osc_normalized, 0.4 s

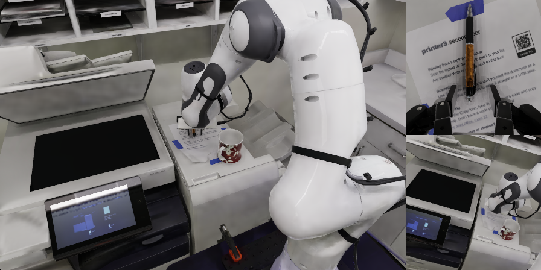R 633 -5 8, 24 -10 -96, -40 -91 0, 48. Camera -184 358 710, 70 -34 -63, -44 -90 0

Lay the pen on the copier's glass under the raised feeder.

[0.002, -0.001, -0.018, 0.000, 0.000, 0.000, -0.08]
